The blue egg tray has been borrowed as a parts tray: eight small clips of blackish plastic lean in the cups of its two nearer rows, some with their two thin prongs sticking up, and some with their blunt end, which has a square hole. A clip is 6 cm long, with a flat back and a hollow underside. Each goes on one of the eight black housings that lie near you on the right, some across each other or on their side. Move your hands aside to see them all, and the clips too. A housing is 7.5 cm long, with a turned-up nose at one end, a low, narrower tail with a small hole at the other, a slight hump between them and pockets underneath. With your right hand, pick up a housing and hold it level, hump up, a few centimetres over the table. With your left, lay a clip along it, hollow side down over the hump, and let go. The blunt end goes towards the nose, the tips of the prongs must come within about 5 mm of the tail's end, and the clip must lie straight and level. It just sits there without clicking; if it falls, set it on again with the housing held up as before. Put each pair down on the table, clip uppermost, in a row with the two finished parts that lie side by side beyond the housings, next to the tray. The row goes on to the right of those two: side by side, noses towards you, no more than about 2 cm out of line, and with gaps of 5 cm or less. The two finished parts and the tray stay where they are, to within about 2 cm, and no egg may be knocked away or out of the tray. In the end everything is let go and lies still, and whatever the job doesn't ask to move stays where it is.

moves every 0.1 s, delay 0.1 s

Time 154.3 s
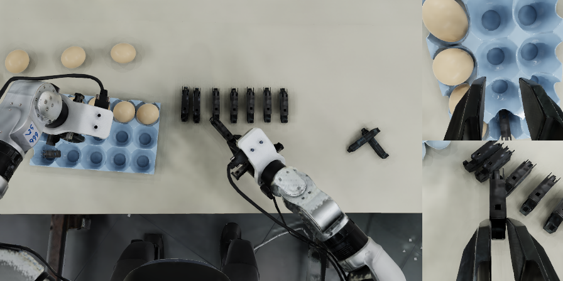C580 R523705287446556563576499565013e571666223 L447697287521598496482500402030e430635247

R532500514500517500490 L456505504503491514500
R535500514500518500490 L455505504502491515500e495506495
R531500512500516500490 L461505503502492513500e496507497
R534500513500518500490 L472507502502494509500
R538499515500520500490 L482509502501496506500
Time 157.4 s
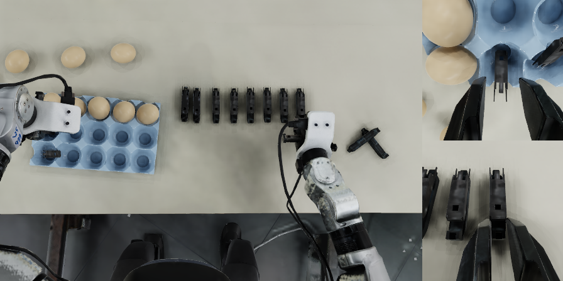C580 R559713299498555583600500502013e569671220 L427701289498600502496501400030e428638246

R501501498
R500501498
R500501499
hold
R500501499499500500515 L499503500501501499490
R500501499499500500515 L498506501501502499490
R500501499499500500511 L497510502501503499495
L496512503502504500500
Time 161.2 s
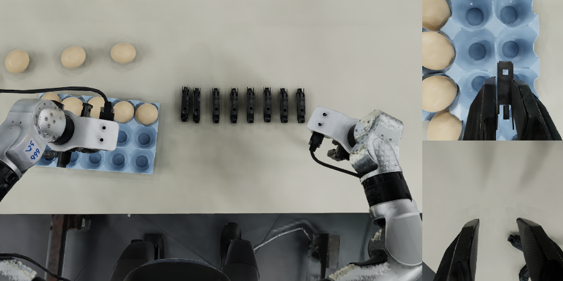C580 R573706283491600502540502591033e571647238 L459697279540591493488498401013e426637243

R506496502499484493500 L547489491498502483490
R507496502499483492500 L547490489497502483490
R506496502499484493500 L541491489498502485490
R507495501500482492500 L534492491498501488490
R508495501500480491500 L529493493498501489490
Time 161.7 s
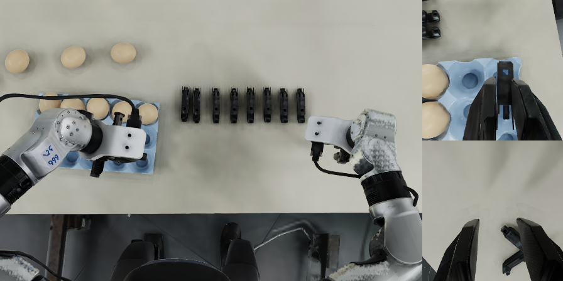C580 R576706283501600498519502598033e571646238 L476695275558581490486498401013e427640244

R509495502500477491500 L519494495499501493490
R509496504501476493500 L511495498500501496490
R510496506501476495500 L506496499
R510496507502475497500 L505496500
R510497508501475498500 L505496500
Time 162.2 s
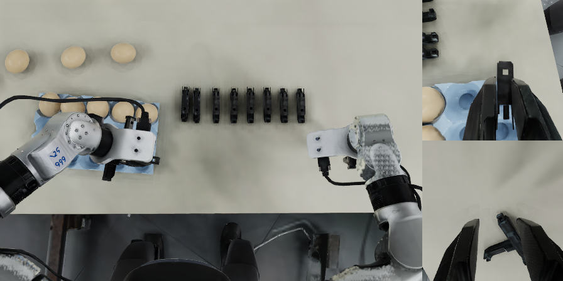C580 R579706283511599500486502599033e572645237 L480695274562578489486497401013e427640245

R510496508501475499500 L505496500
R509496507501476499500 L504497499
R508496507501478499500 L502498499
R505497506501482500500
R506497505501484500500
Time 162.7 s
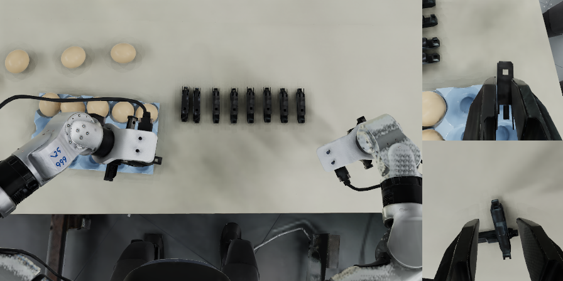C580 R582705286511599505456501590033e571644237 L481694274563577489485498401013e427640245

R506497505501483500500
R505497504500485499500
R505497503500488499500
R504497502500490499500
R503497502500494500500
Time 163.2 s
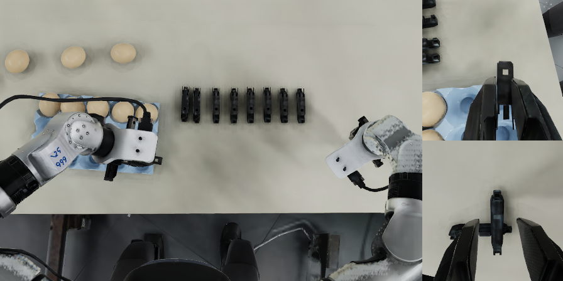C580 R584705287511599508439500579033e570645239 L481694274563577489485498401013e427640245

R501497501500497500500
R500497502
R500496502
R500497502
R499498501
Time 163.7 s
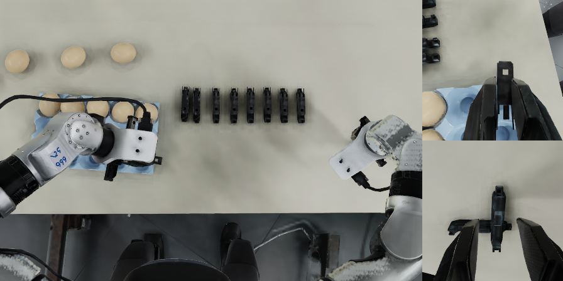C580 R584705287511599508438500578033e570645240 L481694274563577489485498401013e427640245

hold
hold
hold
hold
R503501503501500499489
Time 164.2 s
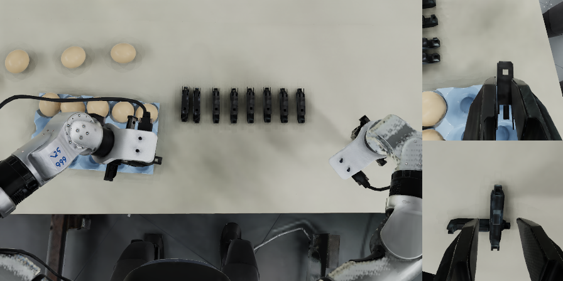C580 R584705287511599508437500578033e570645240 L481694274563577489485498401013e427640245

R506502505502501498489
R510504508504502497494
R513506509505503496500
R510509507503502497500
R508511503501502498500
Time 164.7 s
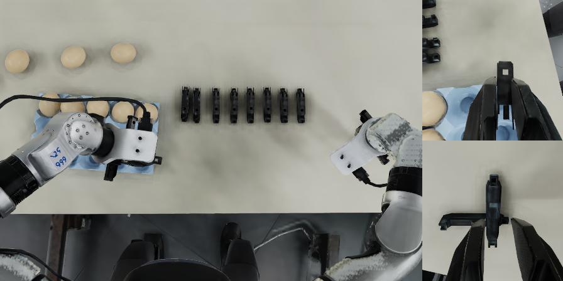C580 R586706290513598512438498579023e568646242 L481694274563577489485498401013e427640245

R505511499
R504510498
R503508497
R502507497
R503504497
